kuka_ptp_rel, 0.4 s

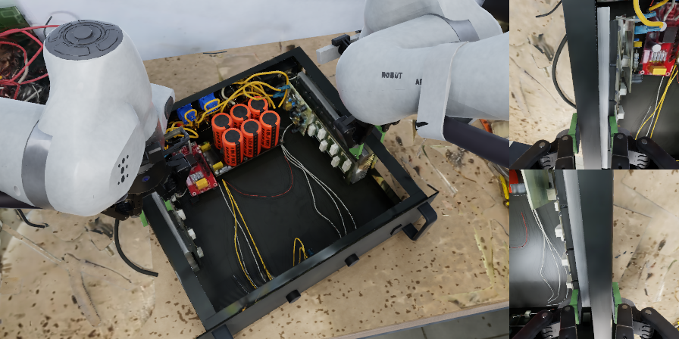R joints 0 23 10 -112 -5 130 -5, 584 -232 105, -8 -1 -100, 33 -94 -1, 37. L joints -10 16 -11 -122 3 135 -43, 523 125 116, -4 1 -100, 34 -94 -2, 34. Camera 204 30 771, 48 -9 -87, -19 -98 0

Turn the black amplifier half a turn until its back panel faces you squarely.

R: PTP_REL {A1 0.07, A2 0.48, A3 0.03, A4 0.80, A5 -0.09, A6 -0.32, A7 -0.43}
R: GRIP(0.0)
L: PTP_REL {A1 -0.09, A2 -0.28, A3 0.01, A4 -0.46, A5 -0.16, A6 0.17, A7 -0.65}
L: GRIP(0.0)
